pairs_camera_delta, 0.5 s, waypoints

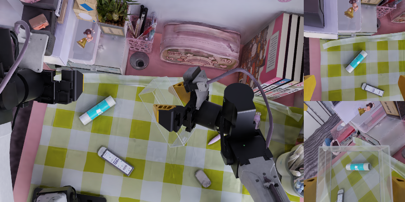R 32 -4 780, -87 -32 38, 50 -55 67, 70. L -206 -49 698, 23 -20 95, 97 12 -21, 94. Camera 955, 0 -22 -97

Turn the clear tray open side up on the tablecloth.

R: position x=+19 y=-10 z=-37 rotation rx=-12.3 ry=-19.8 rz=+12.3 grip=-10 | L: position x=+71 y=+23 z=-15 rotation rx=+2.0 ry=+26.5 rz=-1.9
